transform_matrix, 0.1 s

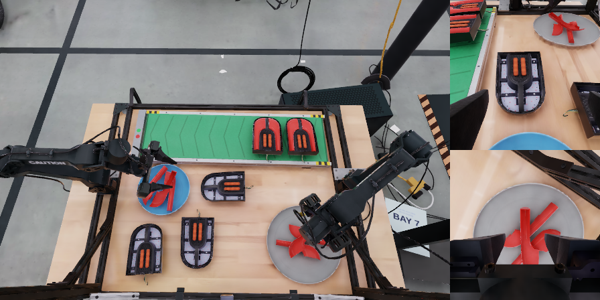R -154 -307 105, -5 -8 -99, -87 -49 9, 60. L -10 182 197, -9 -89 -44, -100 9 2, 79. Camera -299 3 1034, 41 1 -91, 1 -100 0
right matrix: 0.499 -0.865 -0.054 -0.154 -0.866 -0.494 -0.085 -0.307 0.047 0.089 -0.995 0.105; gripper: 0.060
left matrix: -0.021 -0.996 -0.085 -0.010 -0.440 0.086 -0.894 0.182 0.898 0.019 -0.440 0.197; gripper: 0.079

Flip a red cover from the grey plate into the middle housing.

right matrix: 0.499 -0.865 -0.054 -0.154 -0.865 -0.493 -0.086 -0.307 0.048 0.090 -0.995 0.105
left matrix: -0.031 -0.996 -0.089 -0.011 -0.386 0.094 -0.918 0.190 0.922 0.006 -0.387 0.190; gripper: 0.080
